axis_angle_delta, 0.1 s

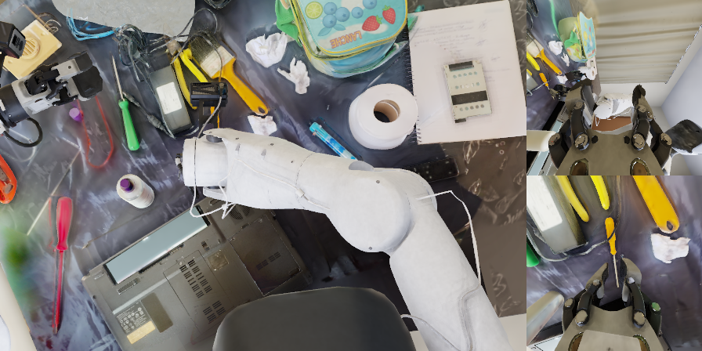R 490 58 27, 37 -1 -93, -13 -99 -4, 19. L 564 227 324, 32 -95 -5, -6 -7 100, 66. Camera 193 15 1286, 17 -3 -99, -15 -99 0

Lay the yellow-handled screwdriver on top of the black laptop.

right position: 1.7 0.0 0.1; rotation: 0.03 0.83 0.56 5.4; gripper: 1.9
left rotation: 0.87 0.13 -0.47 0.1; gripper: 6.6
